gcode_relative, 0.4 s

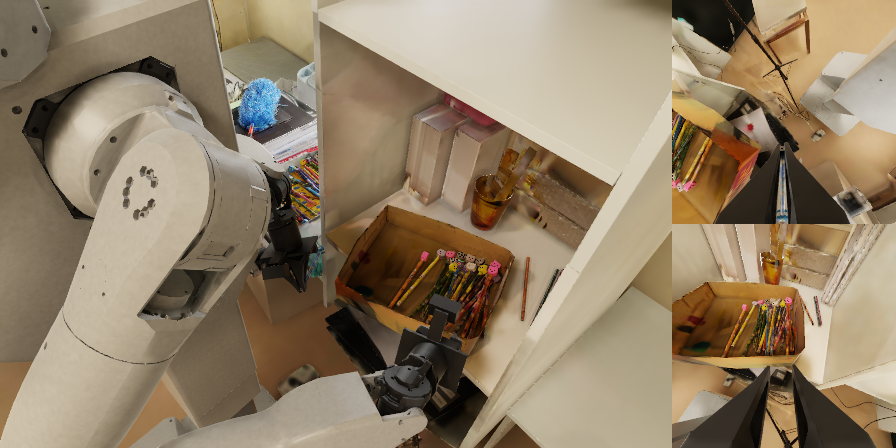R 287 -379 342, 85 18 -50, 25 -96 9, 26. L 212 -96 285, -12 -45 -88, -62 73 -29, 6. Camera -124 -527 1053, 48 48 -73, 70 -71 0

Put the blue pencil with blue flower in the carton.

T1 G91 G1 X0.0 Y0.0 Z0.0 A0.0 B0.0 C0.0 S27.4
T2 G91 G1 X44.7 Y-33.9 Z30.5 A3.0 B-14.2 C-1.3 S0.0
